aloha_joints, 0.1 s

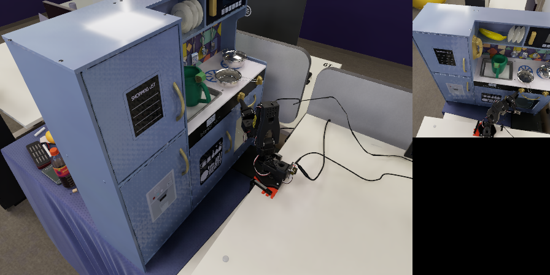R joints 39 11 70 -80 15, -164 -200 99, -64 -77 0, -16 13 -98, 30. Camera 629 206 751, -60 -43 -68, -58 81 0
[0.681, 0.200, 1.227, -1.403, 0.258, 0.25]

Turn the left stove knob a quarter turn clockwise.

[0.683, 0.197, 1.216, -1.386, 0.257, 0.25]
